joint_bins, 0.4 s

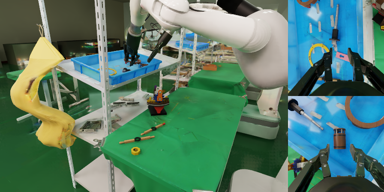R joints 148 -60 -108 59 -66 -61 87, 625 -147 345, 51 30 -81, 50 -86 0, 51. L joints -139 58 79 -53 78 77 -9, 617 119 371, 48 -44 -76, -82 8 -57, 38. Camera 2 988 551, 47 -81 -35, -86 -51 0

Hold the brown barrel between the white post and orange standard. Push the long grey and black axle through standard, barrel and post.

128 128 128 128 128 128 128 139 124 155 139 148 143 126 132 103
